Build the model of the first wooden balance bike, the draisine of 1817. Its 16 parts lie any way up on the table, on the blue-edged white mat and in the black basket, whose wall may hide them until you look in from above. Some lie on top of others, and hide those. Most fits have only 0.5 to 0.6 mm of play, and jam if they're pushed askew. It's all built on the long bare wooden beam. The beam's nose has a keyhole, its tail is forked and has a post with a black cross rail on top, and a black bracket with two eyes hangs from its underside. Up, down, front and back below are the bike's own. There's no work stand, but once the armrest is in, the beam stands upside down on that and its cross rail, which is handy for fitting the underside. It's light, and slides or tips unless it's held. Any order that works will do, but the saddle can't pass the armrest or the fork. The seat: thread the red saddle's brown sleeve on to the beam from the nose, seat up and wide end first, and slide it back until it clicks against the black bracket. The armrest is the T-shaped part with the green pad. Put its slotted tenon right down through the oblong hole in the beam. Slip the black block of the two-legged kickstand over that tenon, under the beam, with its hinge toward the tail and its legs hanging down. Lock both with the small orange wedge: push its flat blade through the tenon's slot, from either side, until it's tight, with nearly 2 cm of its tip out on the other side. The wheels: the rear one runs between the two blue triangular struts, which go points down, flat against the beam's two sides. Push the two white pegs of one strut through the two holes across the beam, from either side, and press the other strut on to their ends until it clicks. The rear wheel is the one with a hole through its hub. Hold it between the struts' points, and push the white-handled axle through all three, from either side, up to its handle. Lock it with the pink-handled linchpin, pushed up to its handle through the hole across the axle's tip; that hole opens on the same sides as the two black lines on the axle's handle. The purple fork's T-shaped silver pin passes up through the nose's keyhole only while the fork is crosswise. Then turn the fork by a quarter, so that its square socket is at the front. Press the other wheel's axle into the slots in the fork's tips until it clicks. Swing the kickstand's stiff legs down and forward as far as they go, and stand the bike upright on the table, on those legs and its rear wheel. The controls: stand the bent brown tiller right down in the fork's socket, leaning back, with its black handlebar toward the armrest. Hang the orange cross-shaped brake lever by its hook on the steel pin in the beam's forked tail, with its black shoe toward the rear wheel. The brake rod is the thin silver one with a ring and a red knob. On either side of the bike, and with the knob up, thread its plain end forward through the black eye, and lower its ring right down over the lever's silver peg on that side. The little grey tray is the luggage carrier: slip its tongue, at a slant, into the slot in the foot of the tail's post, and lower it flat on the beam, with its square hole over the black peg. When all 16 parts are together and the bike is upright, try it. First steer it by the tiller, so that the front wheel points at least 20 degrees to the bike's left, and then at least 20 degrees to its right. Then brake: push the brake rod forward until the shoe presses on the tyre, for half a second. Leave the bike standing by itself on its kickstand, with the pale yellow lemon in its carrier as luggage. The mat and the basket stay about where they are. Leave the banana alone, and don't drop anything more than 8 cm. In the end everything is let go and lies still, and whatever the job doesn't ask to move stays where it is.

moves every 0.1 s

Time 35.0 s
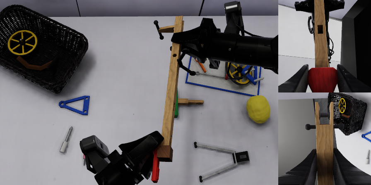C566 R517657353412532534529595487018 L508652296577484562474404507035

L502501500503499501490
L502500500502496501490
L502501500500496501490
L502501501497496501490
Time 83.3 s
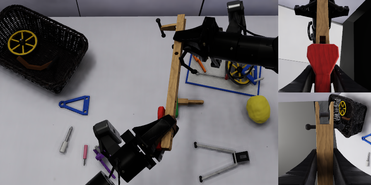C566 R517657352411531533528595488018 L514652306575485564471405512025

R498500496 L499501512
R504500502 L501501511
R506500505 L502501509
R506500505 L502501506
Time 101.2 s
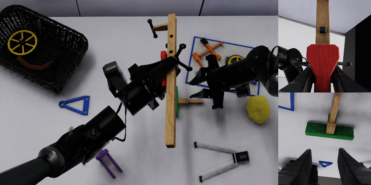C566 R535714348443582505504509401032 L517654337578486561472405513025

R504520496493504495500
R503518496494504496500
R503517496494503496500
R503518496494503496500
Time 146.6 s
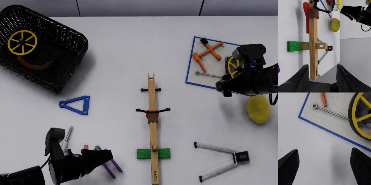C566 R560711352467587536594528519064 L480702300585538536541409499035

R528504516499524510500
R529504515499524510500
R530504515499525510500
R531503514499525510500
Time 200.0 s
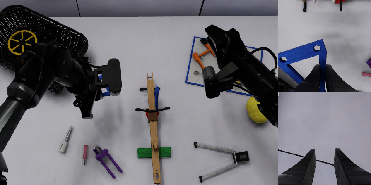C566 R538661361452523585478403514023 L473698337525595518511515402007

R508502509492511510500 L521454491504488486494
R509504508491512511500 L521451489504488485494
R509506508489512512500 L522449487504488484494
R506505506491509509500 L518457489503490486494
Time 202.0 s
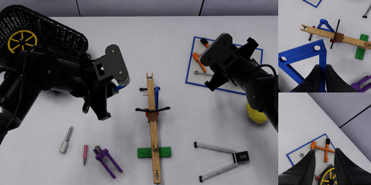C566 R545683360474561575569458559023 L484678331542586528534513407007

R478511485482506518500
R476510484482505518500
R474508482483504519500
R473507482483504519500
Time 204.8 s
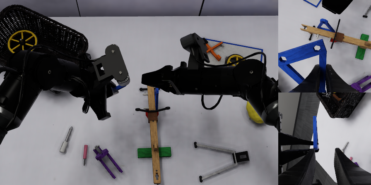C566 R502671336412541522546586524023 L484678332542586528534513407007

R491491492499496505500
R493493493500496503500
R494494493501496502500
R494494494501496502500
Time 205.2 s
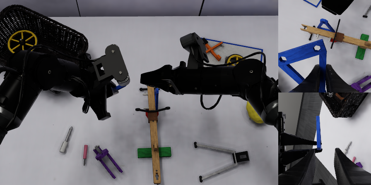C566 R501670336411540521544587523023 L484678332542586528534513407007

R494495494501497502500
R495496495501497502500
R497497497
R499498498
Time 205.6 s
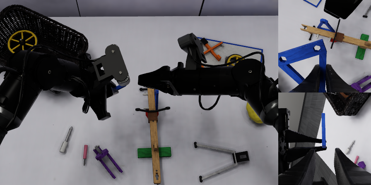C566 R500669334410538519542587525023 L484678332542586528534513407007

hold
hold
hold
R492503501
R485506502
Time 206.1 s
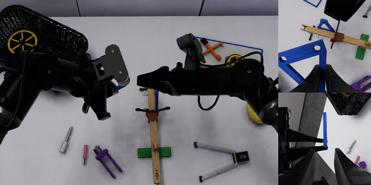C566 R499669334409538518542587525023 L484678332542586528534513407007

R482507503
R485507506
R489506507
R491505507
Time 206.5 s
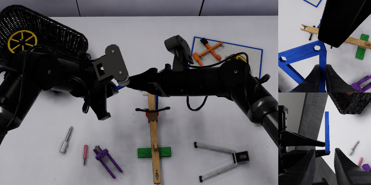C566 R493671334409538517541588525023 L484678332542586528534513407007

R493504506
R495503506
R495503506
R494503506
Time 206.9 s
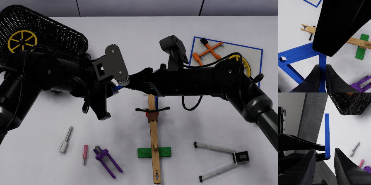C566 R491672335409538517541587525023 L484678332542586528534513407007

R494503505
R497503505501502500478
R499502505501502500478
R501501505501502500491
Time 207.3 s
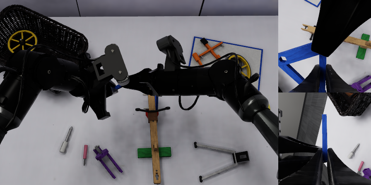C566 R490673335409538517541587526005 L484677332542586528534514407007

R501499503
R501499503
R500499503
R501499503
R501499502
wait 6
L500501499499500500514
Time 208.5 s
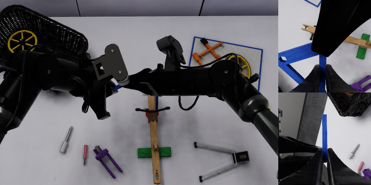C566 R490673336409538518541587526005 L484677332542586528534514407009

L500501499499500500512
L500501499499500500508
hold
hold
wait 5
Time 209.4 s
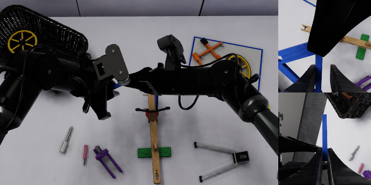C566 R490673336409538519542587525005 L484678332542586528534513407018

L499500501503501493500
L499501503505502486500
L500501503508504481500
L502497504510504479500
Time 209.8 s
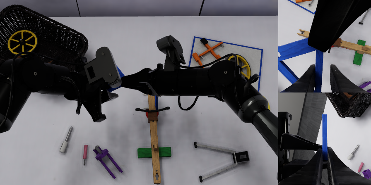C566 R490673336409538519542587526005 L483680331555579527534509406018

L502495506512504479500
L502495507512503479500
L502495507512503479500
L501494507513503479500
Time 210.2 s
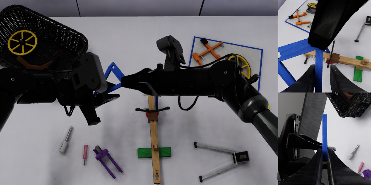C566 R490673336409538519542587526005 L485680332574561530532508406018

L500494506510501486500
L499496505506500493500
L498499503503499499500
L498501501
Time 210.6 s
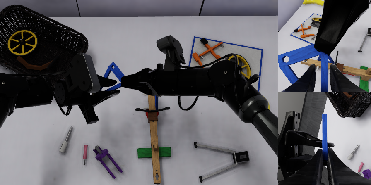C566 R490673336409538519542587526005 L485678333579551533533511406018

L498502500
L498502500
L498501501
L498501501
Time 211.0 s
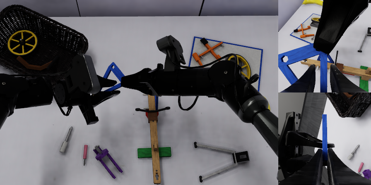C566 R490673336409538519542587526005 L485678333579551533532512406018

L498501501
L498501501
L499501501
L499500502
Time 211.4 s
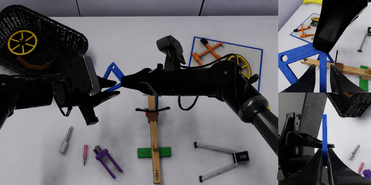C566 R490673336409538519542587526005 L485678333579551534532512406018

hold
hold
L500500501500500500482
L500500500500500500482
L500500500500500500493
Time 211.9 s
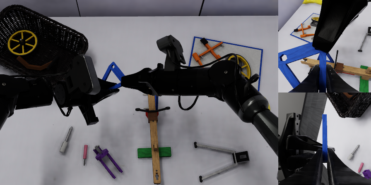C566 R490673336409538519542587526005 L485678333579551534532512406007

L500500501500500500493
L500500500500500500493
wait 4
R499500500500500500514
R499500500500500500511
R500500500500500500508
hold
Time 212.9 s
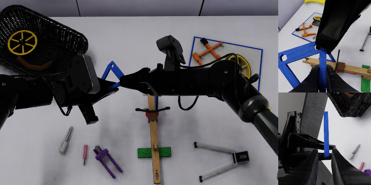C566 R490673336409538518541587526016 L484679334578552535533513407007

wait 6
R510497499
R520493498
R531494498495502500500
R536498498490503499500
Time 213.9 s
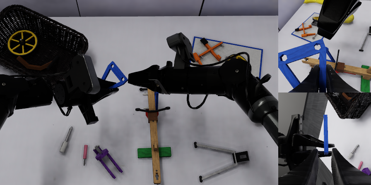C566 R496670336409537520541588523016 L485678333578552534533512406007

R529508502484506499500 L502502502493497497493
R521515505480508500500 L503505504487493494493
R514520507478509500500 L504507505482490491493
R512523508476509500500 L505507507480489490493
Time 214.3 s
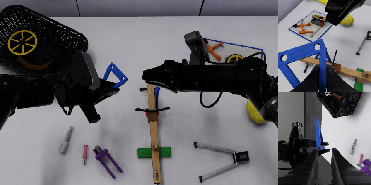C566 R503672338411539522541591502016 L485680334579552533539498408007

R511526508475510500500 L505507507479488490493
R511527509475510500500 L505508507478488490493
R511526508476510500500 L505507507479488490493
R512526508476510500500 L506507507479489490493
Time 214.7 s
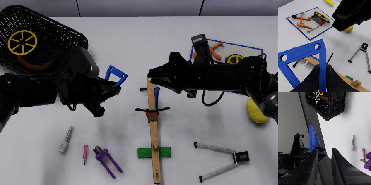C566 R506678342413543523537589474016 L486683336580552531550473417007

R512526508476510501500 L506507507479489490493
R512526508476510501500 L506507507479489490493
R512526507476510501500 L507506507480489490493
R512525506476510501500 L507505507480489490493
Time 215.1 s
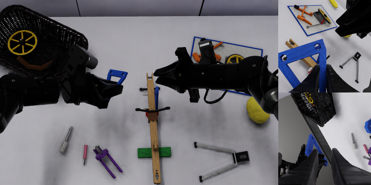C566 R510685345414546523530580449016 L487686337580552529556450433007

R512524506476511501500 L506506507480489490493
R512524506477511501500 L506507507479489491493
R512524505477511501500 L506507507479489491493
R513524505477511501500 L506507507479489491493
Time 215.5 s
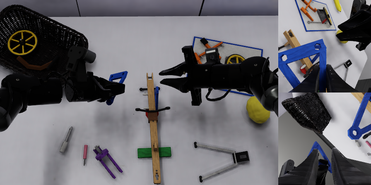C566 R513691347416549523520566428016 L488689339581552527558432455007

R513526504476511501500 L505507508480489491493
R513527503476511501500 L505507508480489491493
R512533501477510500500 L505507507480489491493
R512538499477509499500 L505507507480489491493
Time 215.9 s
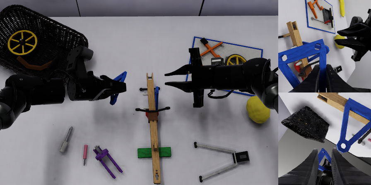C566 R517699349418553521507545411016 L489692341582551525555418484007

R510540495481506498500 L506507507480489491493
R508540493484504497500 L506508507479489491493
R506529493490502498500 L505509507479489492493
R504519494494501498500 L505509507480489492493
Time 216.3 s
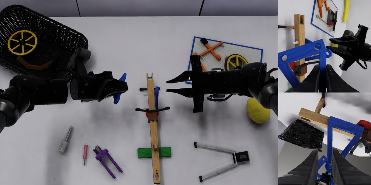C566 R518707348419556517504535406016 L490695342583550524550414508007

R504512496497501498500 L505508507480489492493
R503509497 L505509507480489492493
R503508497 L504510507480489492493
R503508497 L504510506480489492493
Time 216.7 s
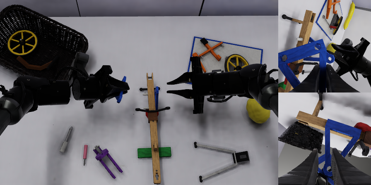C566 R519708347419557517504534406016 L490699344584550523541415534007

R502506498 L504510506480489492493
R502505499 L504510506479489492493
R501503499 L504510505479489492493
R501502499 L504510505479489492493
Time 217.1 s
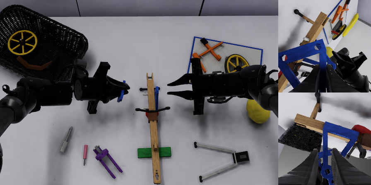C566 R519709347420557517504533406016 L490703345584549522529424558007

L505510505480489492493
L505511505480489493493
L505511504480489493493
L504512504480489493493
